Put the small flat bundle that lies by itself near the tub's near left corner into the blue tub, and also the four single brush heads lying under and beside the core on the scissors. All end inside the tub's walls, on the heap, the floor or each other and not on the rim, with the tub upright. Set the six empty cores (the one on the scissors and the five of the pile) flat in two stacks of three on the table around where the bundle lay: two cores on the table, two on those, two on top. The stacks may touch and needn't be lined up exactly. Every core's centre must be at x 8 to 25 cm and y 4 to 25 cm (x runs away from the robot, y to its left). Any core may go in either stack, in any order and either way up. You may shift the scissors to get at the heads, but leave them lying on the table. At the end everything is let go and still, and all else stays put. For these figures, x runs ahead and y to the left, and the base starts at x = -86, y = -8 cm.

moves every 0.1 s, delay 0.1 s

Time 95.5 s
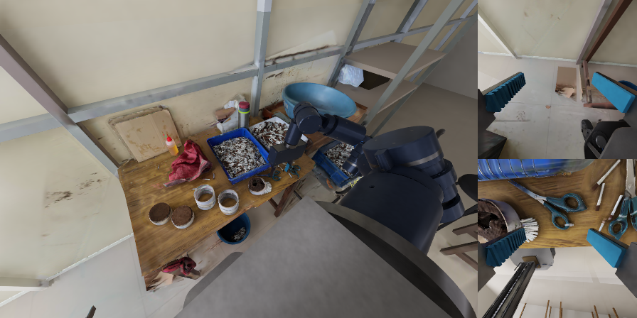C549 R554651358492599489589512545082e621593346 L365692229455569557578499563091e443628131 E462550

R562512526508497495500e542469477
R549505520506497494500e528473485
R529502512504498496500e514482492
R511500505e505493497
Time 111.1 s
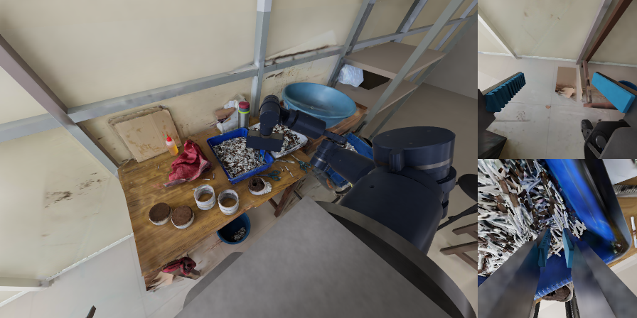C549 R531652379500600500598500482016e591598356 L365692229455569557578499563091e443628131 E462550

hold
R504491499500499500500
R510481499500497500500
R522477497500492500500
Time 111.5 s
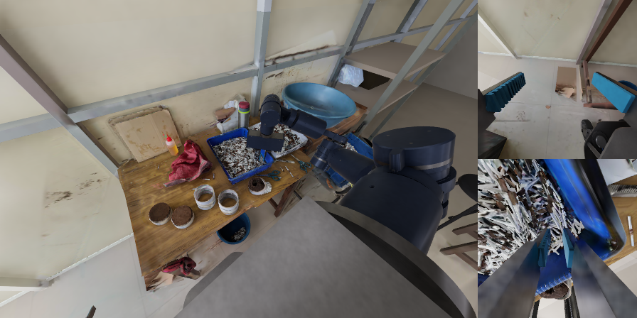C549 R532650378501600500599499483016e592597356 L365692229455569557578499563091e443628131 E462550

R533476495500489500500
R537476495500488500500
R537476495500488500500
R537476494500488500500
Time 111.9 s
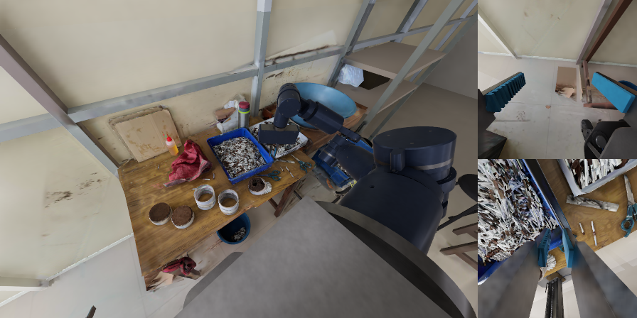C549 R545639377500600500600500500016e602593356 L365692229455569557578499563091e443628131 E462550

R537476494500488500500
R522486497500494500500
R506496500
hold
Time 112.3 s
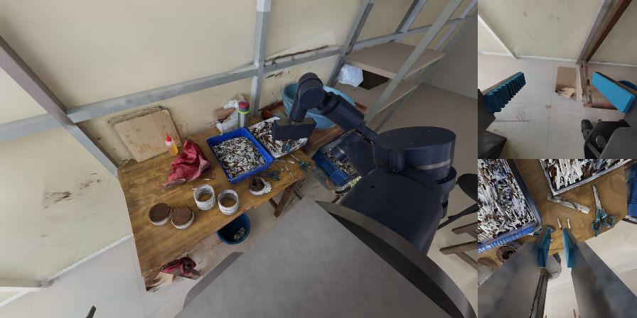C549 R557632376500600500599500513016e612589355 L365692229455569557578499563091e443628131 E462550

hold
hold
R501506499500498500500e503501498
R503520497500492500500e510504492
R506535494500486500500e518507486
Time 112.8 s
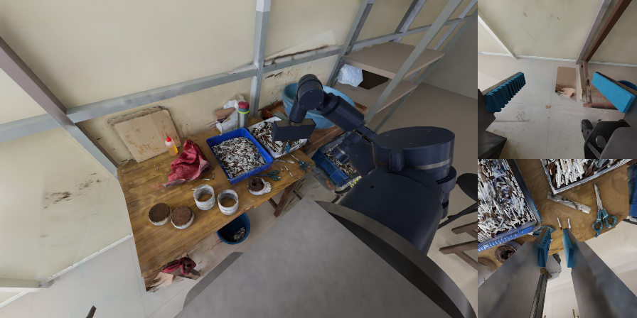C549 R556634375500600500599500516016e613589354 L365692229455569557578499563091e443628131 E462550

R510544491500482500500e523507481
R513545488500481499500e524504480
R513538488500483499500e520501484
R509524492499489499500e513500489
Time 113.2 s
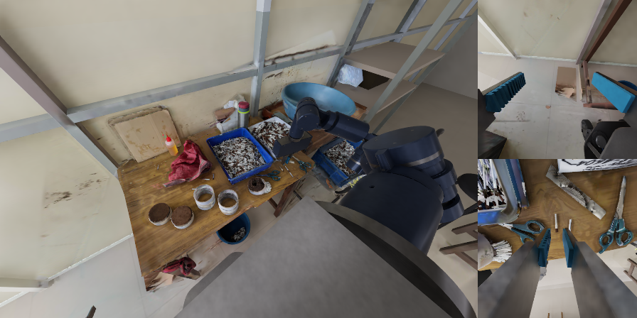C549 R560652371499600500591500542016e621592347 L365692229455569557578499563091e443628131 E462550

R504510497499496500500e505500496
hold
hold
hold
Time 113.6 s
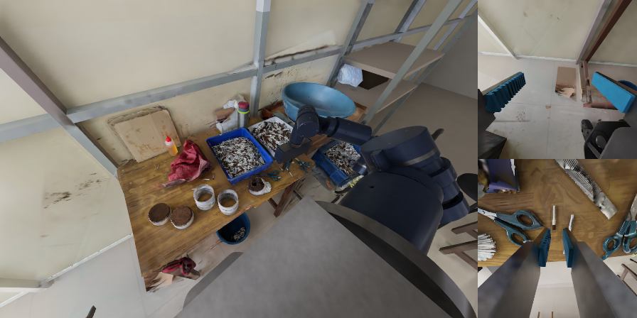C549 R562656370500600499588501548016e624592345 L365692229455569557578499563091e443628131 E462550

hold
R497503504
R494506508500501500500
R493507509500502500500
R493507510
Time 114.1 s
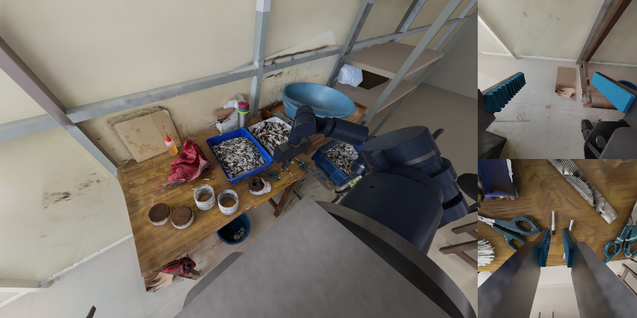C549 R561658372500600499588500547016e623593346 L365692229455569557578499563091e443628131 E462550

R496504506
R497506503
R496511504500501500500
R496511504
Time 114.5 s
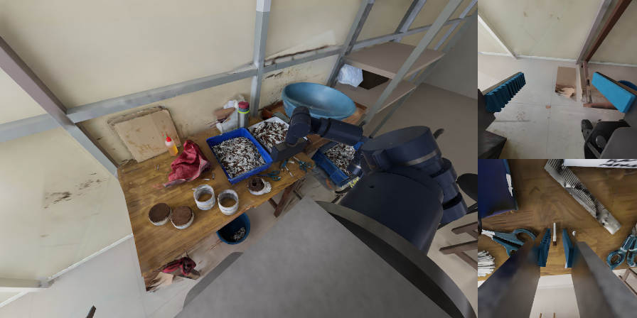C549 R559660375500600500589500546016e620594346 L365692229455569557578499563091e443628131 E462550

R498507502
R500504501
R500502500500500500483
R500501500500500500483
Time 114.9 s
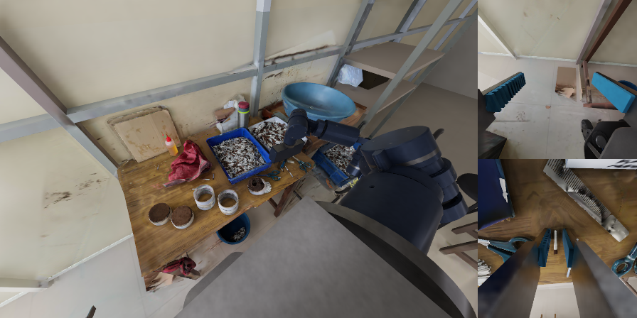C549 R558663376500600500589500545010e619595346 L365692229455569557578499563091e443628131 E462550

hold
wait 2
R500489499
R500478499
R499466501
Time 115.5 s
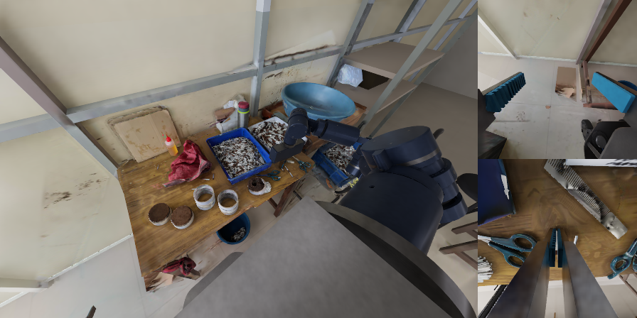C549 R558661375500600499589500546003e619595347 L365692229455569557578499563091e443628131 E462550

R500459501
R491460502
R483463503
R472469504
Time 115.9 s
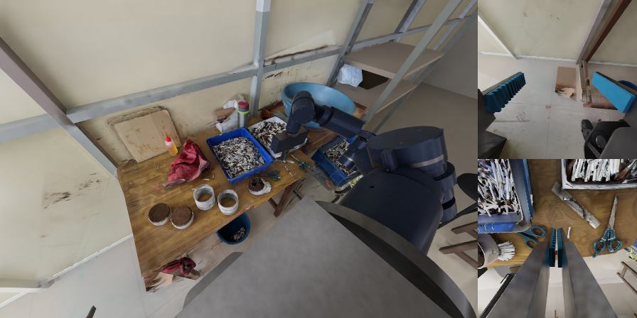C549 R556645376500600499589500545003e614591352 L365692229455569557578499563091e443628131 E462550

R465474505
R478485503
R494496500
hold
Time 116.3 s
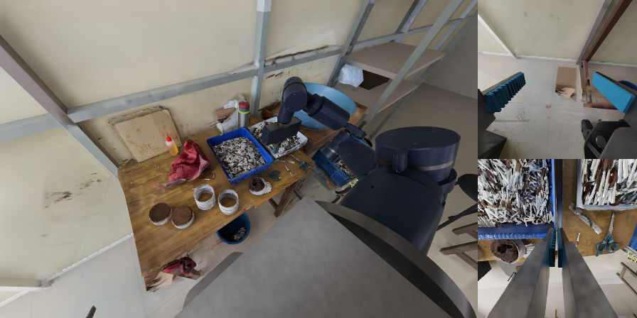C549 R546636377500600500589500546003e603590358 L365692229455569557578499563091e443628131 E462550

hold
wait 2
R496504501
R492508502
R490510501
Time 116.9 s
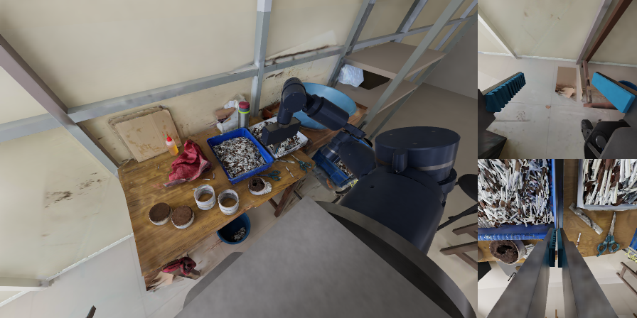C549 R545637377500600500589500545003e603590358 L365692229455569557578499563091e443628131 E462550

R492508500
R492508501
R491509502
R490510501
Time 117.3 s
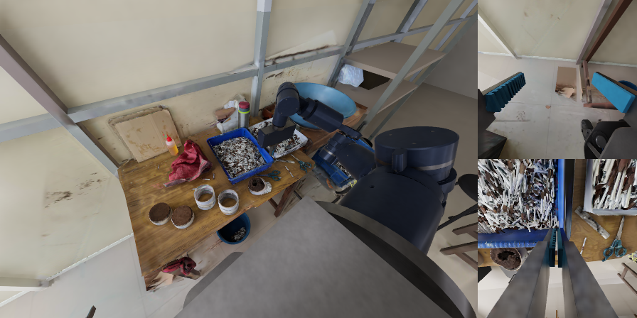C549 R541641378500600500589500545003e600591358 L365692229455569557578499563091e443628131 E462550

R490510501
R490510501
R491509501e490509498
R491510501e490510497
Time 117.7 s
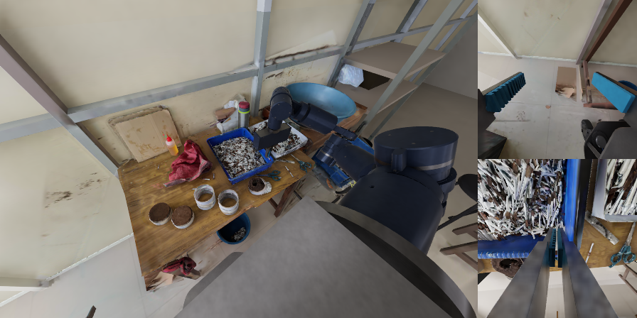C549 R537645378500600500589500545003e597593358 L365692229455569557578499563091e443628131 E462550

R491511501
R490510501
R490510501
R490510501
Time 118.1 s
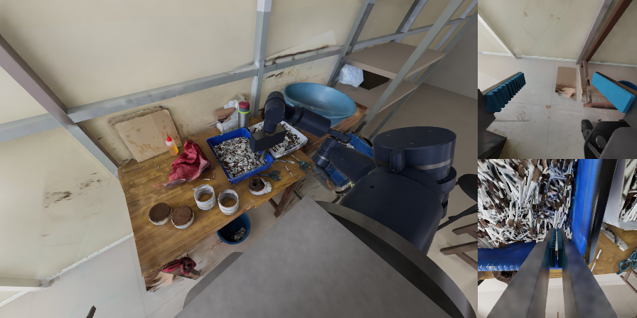C549 R533649379500600500589500545003e593596357 L365692229455569557578499563091e443628131 E462550

R491510501
R495506500500500500514
R498501500500500500514
R500500500500500500505
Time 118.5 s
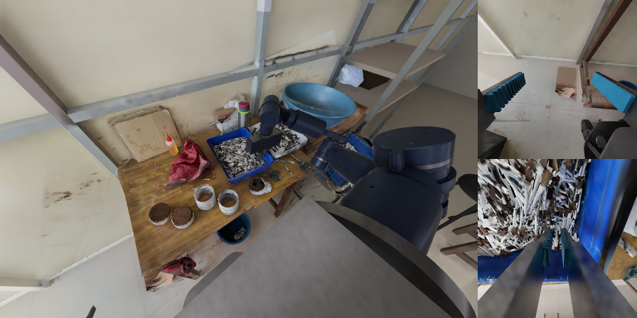C549 R530652379500600500589500545014e591597357 L365692229455569557578499563091e443628131 E462550

hold
hold
hold
R505490499
R509481498
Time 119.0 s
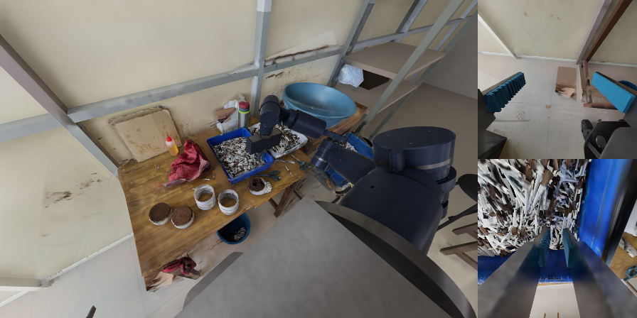C549 R531652379500600500589500545016e592597357 L365692229455569557578499563091e443628131 E462550

R521477495
R532476492
R537476491
R536476491
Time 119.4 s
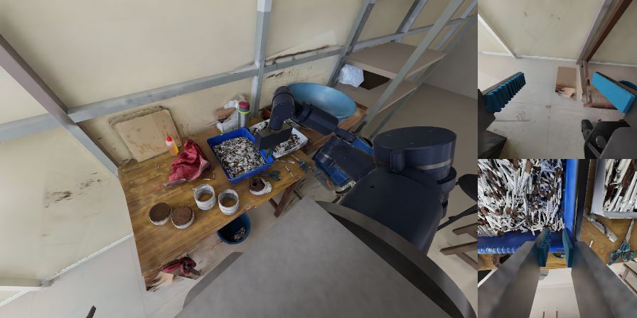C549 R541642376500600500589500545016e599594357 L365692229455569557578499563091e443628131 E462550

R536476491
R537476491
R522486495
R506497499
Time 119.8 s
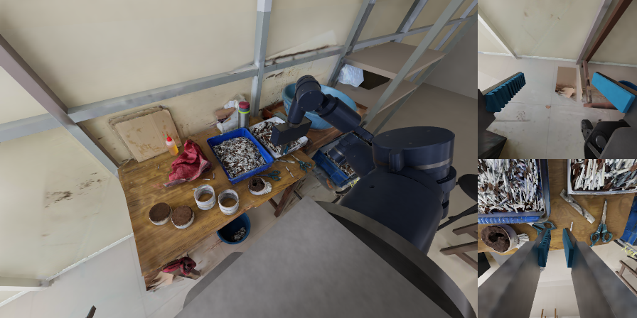C549 R555632373500600500589500545016e610590355 L365692229455569557578499563091e443628131 E462550

hold
hold
hold
R501505499e504502497
R507521497500502500500e514505489
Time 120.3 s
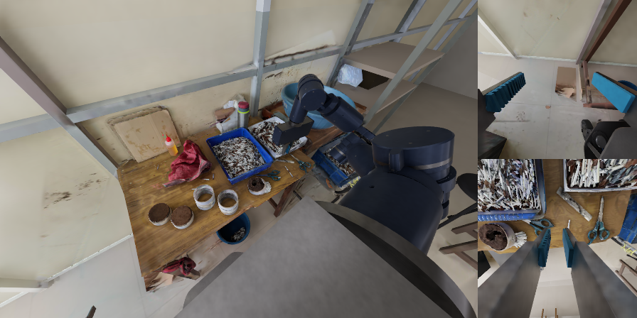C549 R556633373500600500589500545016e612590354 L365692229455569557578499563091e443628131 E462550

R514537495499505501500e526508480
R522545494499505500500e533506474
R526544494500504499500e533502474
R525536494e528498477
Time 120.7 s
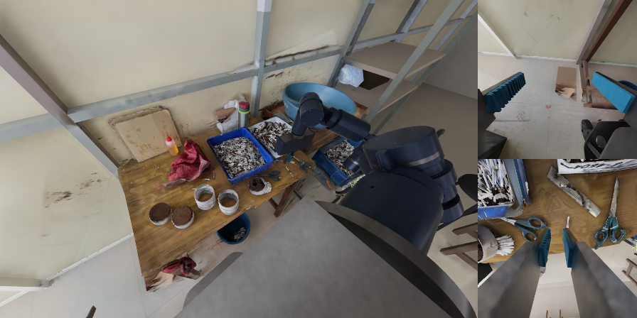C549 R562648371499600499592501540016e622593347 L365692229455569557578499563091e443628131 E462550

R517522495501501499500e519497485
R508509498e507498494
R502502500
hold
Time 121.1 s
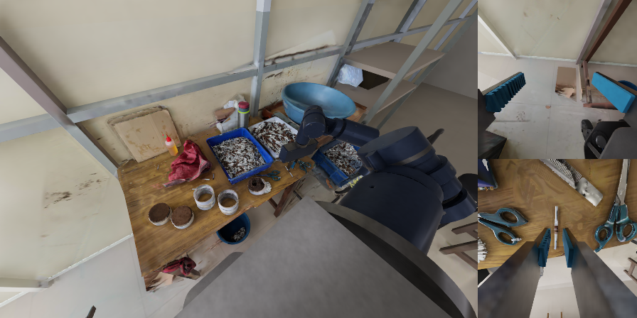C549 R568656370500600500592500538016e629592341 L365692229455569557578499563091e443628131 E462550

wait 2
R498504504
R497508507
R496510508500501500500
R496508507
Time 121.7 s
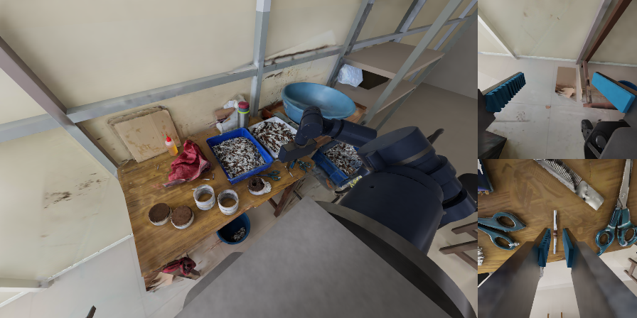C549 R567658371500600500593500538016e628593341 L365692229455569557578499563091e443628131 E462550

R498509504
R499512502
R499509501
R500504500
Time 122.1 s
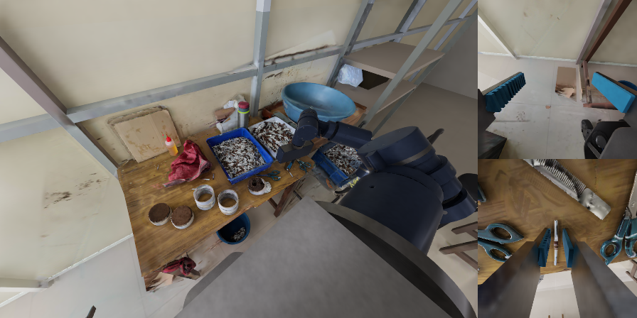C549 R566662373500600500593500537016e626595341 L365692229455569557578499563091e443628131 E462550

R500503500
R500502500500500500483
R500500500500500500483
R500500500
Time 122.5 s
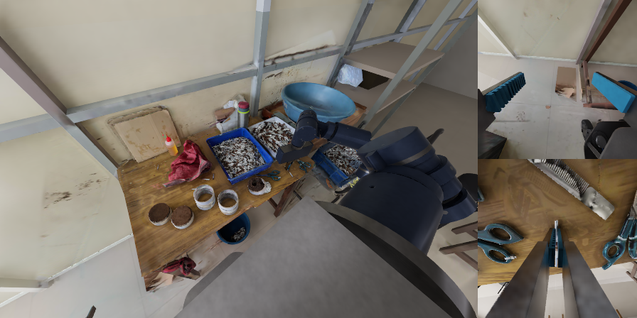C549 R566663373500600500593500537003e626595341 L365692229455569557578499563091e443628131 E462550

R500500500
R501502500
R501500500
R500498500
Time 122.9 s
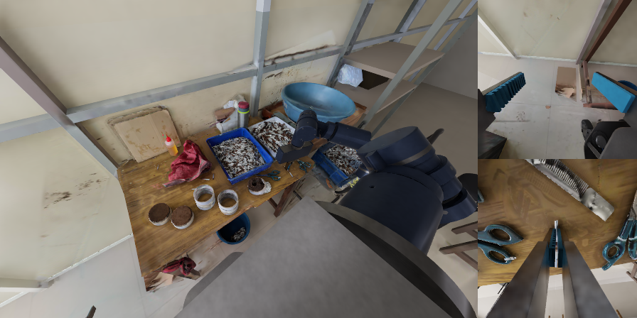C549 R566663373500600500593500537003e626595341 L365692229455569557578499563091e443628131 E462550

hold
R502484498500500500515
R503470497500500500515
R514462490500501500506
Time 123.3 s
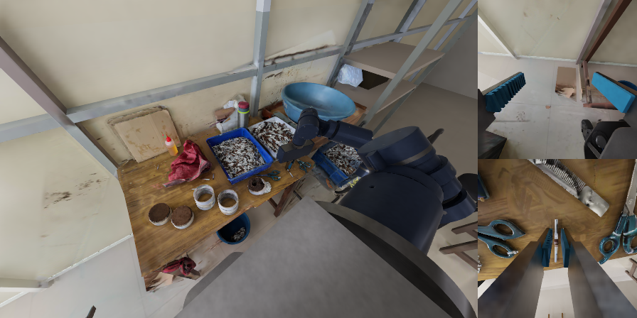C549 R567659373500600500593500537015e627593341 L365692229455569557578499563091e443628131 E462550

R525460482
R530460479
R531461478
R519478487
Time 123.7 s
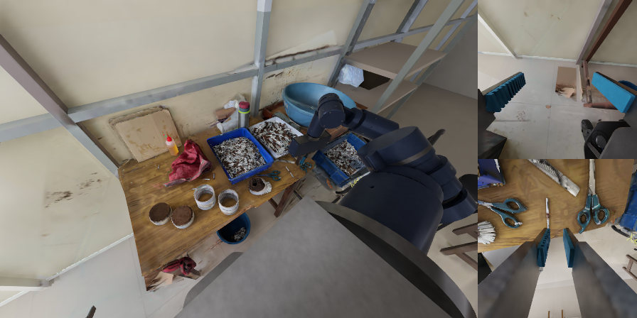C549 R576641366499600500593501537018e635585339 L365692229455569557578499563091e443628131 E462550

R506495496
R500500499
hold
hold
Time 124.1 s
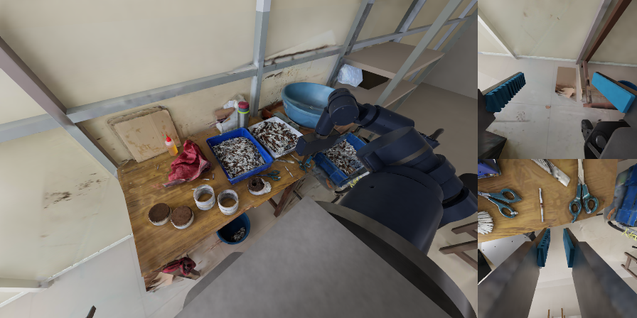C549 R580638364500600500593500536018e638582337 L365692229455569557578499563091e443628131 E462550

R492511506499501501500e493508504
R475536517499500501500e477526512
R462553523500497500500e464537517
R466543517501496500500e468529513
R483518507e485512506
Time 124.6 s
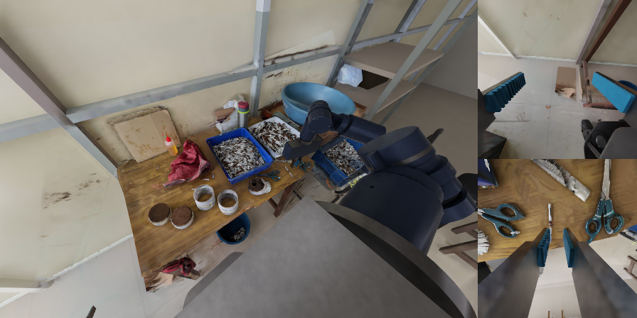C549 R569653370500600499592500538018e630590341 L365692229455569557578499563091e443628131 E462550

R496503502
hold
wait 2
R500505504
R499509507
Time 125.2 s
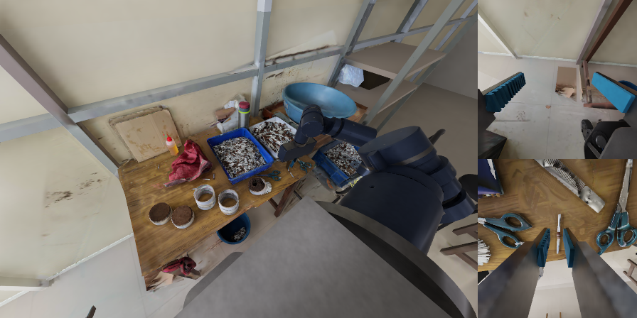C549 R567656371500600500592500539018e627593342 L365692229455569557578499563091e443628131 E462550

R498511508500501500500
R498508506
R499509503
R500512502
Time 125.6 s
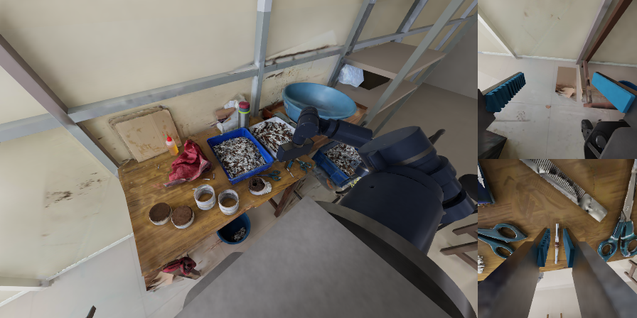C549 R566660374499600500592501538018e626594342 L365692229455569557578499563091e443628131 E462550

R500508501
R500504500
R500502500
R500501500500500499482
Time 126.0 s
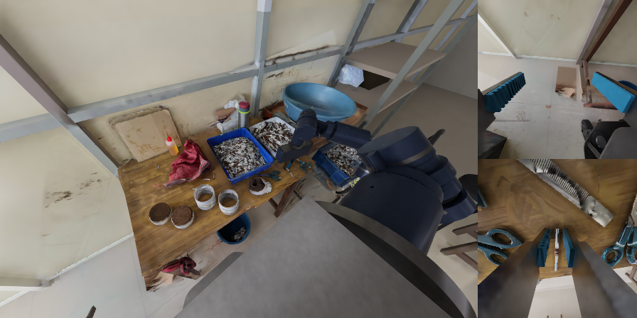C549 R566663375499600500592501538018e626595342 L365692229455569557578499563091e443628131 E462550

R500501500500500499482
hold
hold
hold
R500486500
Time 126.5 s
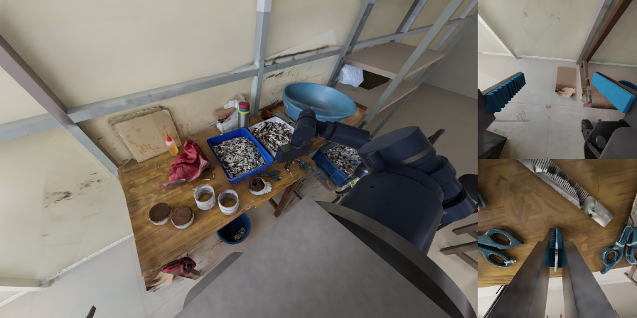C549 R566663375500600500592500539003e625595342 L365692229455569557578499563091e443628131 E462550

R500473500
R490464502
R481460502
R469464504
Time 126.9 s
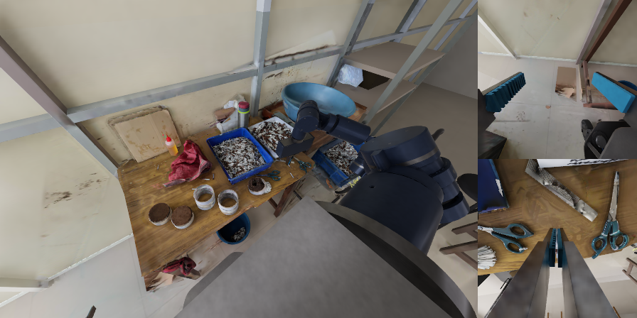C549 R564652375501600500592499538003e621593346 L365692229455569557578499563091e443628131 E462550

R460470506
R457471507
R457471506
R475483503
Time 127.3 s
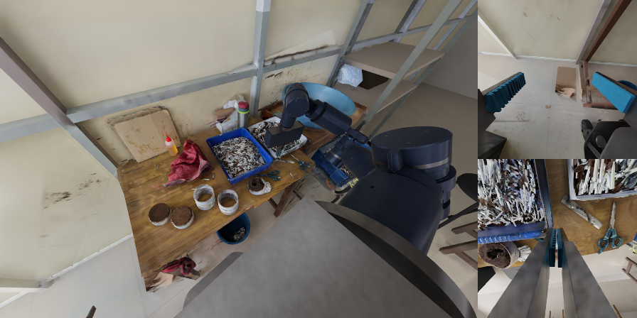C549 R548639377501600500592499538003e605593355 L365692229455569557578499563091e443628131 E462550

R493495501
hold
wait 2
R496505500
R492509501
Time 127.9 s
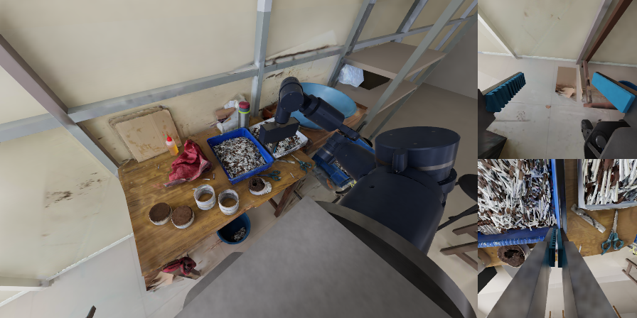C549 R543636377500600500592500539003e599592358 L365692229455569557578499563091e443628131 E462550

R491511501
R494507501
R494507501
R492510501
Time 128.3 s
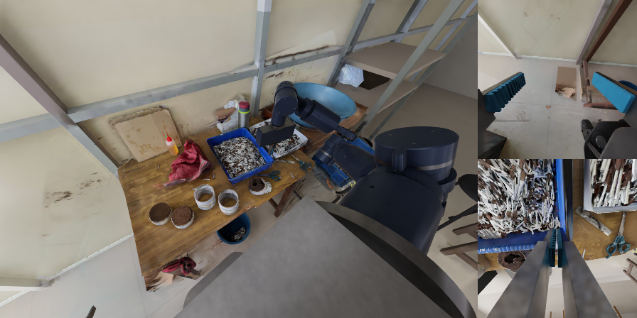C549 R540640378500600500592500538003e597593358 L365692229455569557578499563091e443628131 E462550

R491511501
R491511501
R491511501
R493508501
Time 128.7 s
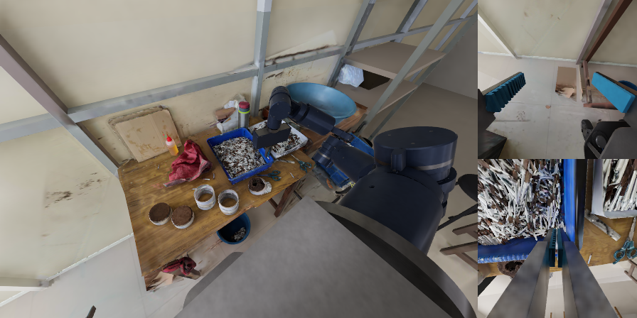C549 R537644378500600500592500538003e595595357 L365692229455569557578499563091e443628131 E462550

R493508501
R492510501
R491511501
R491511501
